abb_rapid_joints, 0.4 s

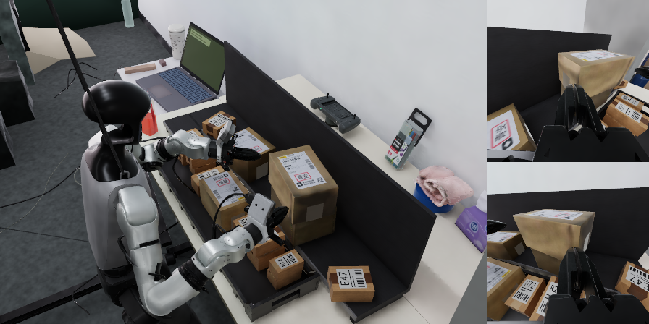R joints -1 -47 -28 -30 56 33 12, 323 -228 204, 95 31 -5, 31 -95 -3, 0. L joints -47 25 -23 -25 -48 43 19, 358 -26 214, 78 -62 -5, -62 -79 1, 0. Camera -117 -874 994, 35 69 -64, 89 -46 -1
T_ROB_R: MoveAbsJ [-1.2,-46.9,-27.9,-29.9,56.0,32.6,11.5], vmax, fine, tool0;
T_ROB_R: g_MoveTo 0.0;
T_ROB_L: MoveAbsJ [-46.9,24.8,-23.5,-25.1,-48.2,43.3,19.5], vmax, fine, tool0;
T_ROB_L: g_MoveTo 0.0;

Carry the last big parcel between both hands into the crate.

T_ROB_R: MoveAbsJ [-2.3,-49.9,-30.5,-26.5,56.6,34.1,12.1], vmax, fine, tool0;
T_ROB_L: MoveAbsJ [-49.3,22.6,-24.7,-22.1,-46.7,43.8,21.7], vmax, fine, tool0;
